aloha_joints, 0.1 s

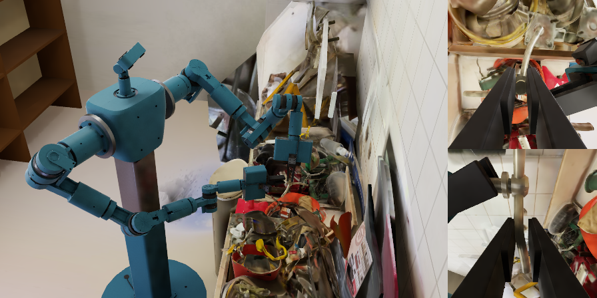R joints 138 -116 10 45 -63 -26 17, 547 259 236, 70 71 0, 1 -1 -100, 12. L joints -145 -87 119 -91 -46 115 17, 590 245 271, 15 -34 -93, -91 -41 0, 10. Torso joints 383. Base. Head 21 48. Camera 1147 -1065 1366, -46 69 -56, 83 55 0
[-2.532, -1.516, 2.076, -1.589, -0.811, 2.002, 0.296, 0.14, 2.405, -2.018, 0.177, 0.787, -1.093, -0.458, 0.293, 0.16, 0.383, 0.000, 0.000, 0.000, 0.359, 0.831]

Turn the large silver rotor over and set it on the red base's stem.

[-2.531, -1.515, 2.076, -1.593, -0.808, 2.002, 0.301, 0.67, 2.405, -2.018, 0.178, 0.790, -1.091, -0.458, 0.309, 0.00, 0.383, 0.000, 0.000, 0.000, 0.357, 0.830]
